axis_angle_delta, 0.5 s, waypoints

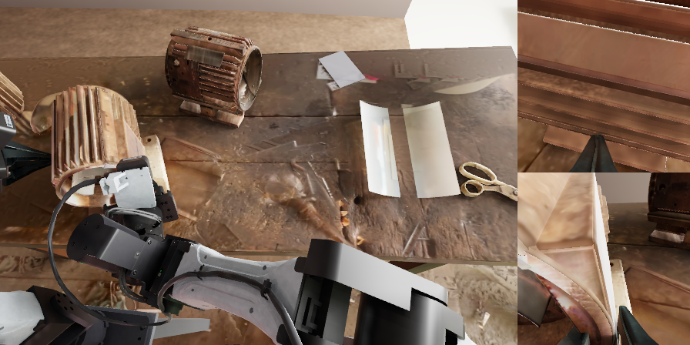R 255 257 99, 88 41 -25, 38 -91 -15, 17. L 261 416 136, 50 -58 -64, -76 -65 -1, 0. Camera 52 -1 554, 45 9 -89, 10 -99 -5

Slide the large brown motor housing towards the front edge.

right position: 1.2 -4.1 2.1; rotation: -0.50 -0.44 -0.75 7.5; gripper: 0.0
left position: 0.5 -3.7 0.6; rotation: -0.90 -0.20 -0.38 6.0
